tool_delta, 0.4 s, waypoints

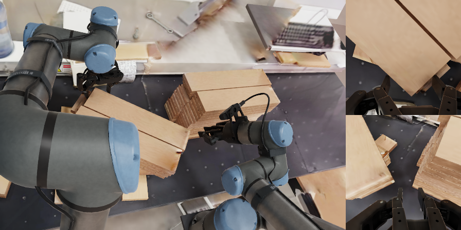R 401 836 560, -43 81 41, 70 1 72, 29. L 4 848 648, 7 99 -12, -88 0 -47, 74. Camera 1007, 26 78 57, 95 -32 0

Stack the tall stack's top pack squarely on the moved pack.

R518454484490477516520 L500500500500500500499
